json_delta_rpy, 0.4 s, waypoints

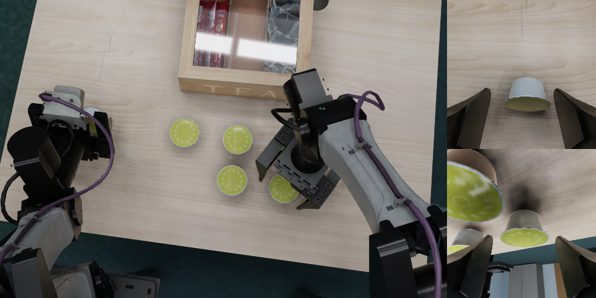R 225 -68 40, -16 9 -98, -50 -86 0, 77. L 303 303 34, 88 1 -47, 1 -100 0, 78. Camera 98 21 950, 20 3 -98, 14 -99 0

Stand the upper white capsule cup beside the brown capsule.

{"right": {"position": {"x": 3.0, "y": -21.5, "z": 33.8}, "rotation": {"roll": -0.4, "pitch": -1.2, "yaw": 2.8}}, "left": {"position": {"x": -6.4, "y": -6.1, "z": -7.6}, "rotation": {"roll": -0.7, "pitch": 1.2, "yaw": -2.0}}}
